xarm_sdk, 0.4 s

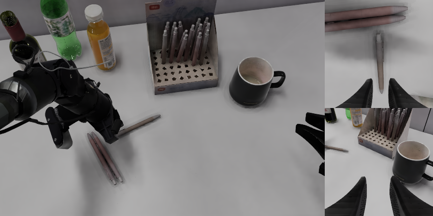R 244 -259 169, 74 57 -36, 61 -79 -1, 25. L 351 97 75, 12 -32 -94, 95 30 2, 17. Camera 13 38 697, 49 -7 -87, -13 -99 0
right.set_servo_cartesian([243.8, -259.1, 169.3, -179.1, -68.9, 36.7])
right.set_gripper_position(214)
left.set_servo_cartesian([350.7, 97.4, 75.2, 178.7, 19.9, 106.9])
left.set_gripper_position(149)

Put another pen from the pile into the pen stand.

right.set_servo_cartesian([243.9, -259.2, 169.4, -179.2, -68.8, 36.8])
right.set_gripper_position(212)
left.set_servo_cartesian([348.5, 100.9, 21.0, 179.7, 20.2, 110.1])
left.set_gripper_position(145)
